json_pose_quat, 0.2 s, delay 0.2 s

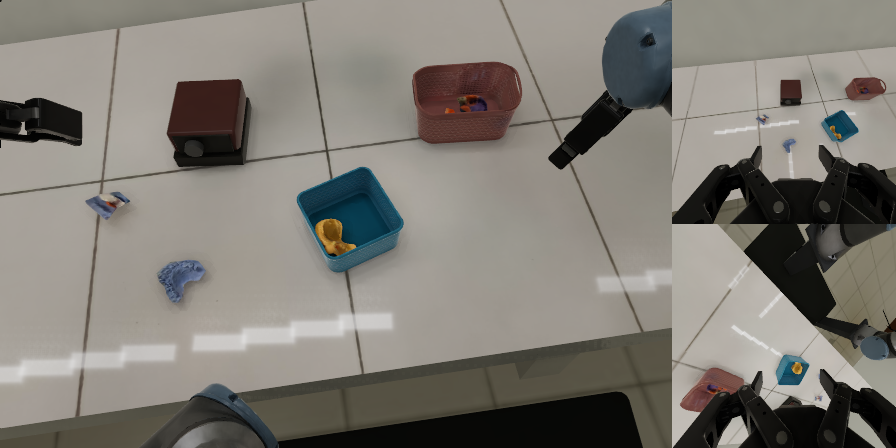R 431 -247 297, -9 42 -91, -72 60 35, 87. L 377 351 421, 47 -2 -88, -1 -100 2, 88. Camera -1 3 866, 51 6 -86, 1 -100 -6
{"right": {"position": [0.431, -0.247, 0.297], "rotation": [0.043, -0.395, 0.893, 0.214], "gripper": 0.087}, "left": {"position": [0.377, 0.351, 0.421], "rotation": [0.010, 0.969, -0.004, 0.245], "gripper": 0.088}}

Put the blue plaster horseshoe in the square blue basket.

{"right": {"position": [0.430, -0.251, 0.300], "rotation": [0.045, -0.395, 0.892, 0.214], "gripper": 0.088}}
